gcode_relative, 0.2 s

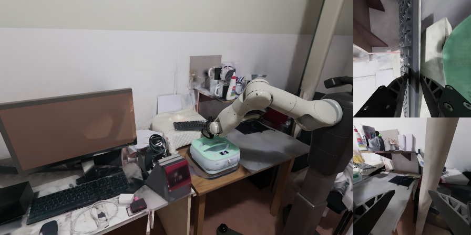R 250 -408 258, 90 35 -26, 36 -93 1, 82. L 524 444 168, 88 -18 -45, -44 9 -89, 25. Camera -473 1065 744, 85 -34 -40, -37 -93 0

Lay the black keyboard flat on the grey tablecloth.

T2 G91 G1 X1.8 Y-0.7 Z20.4 A0.0 B-0.1 C0.1 S0.0
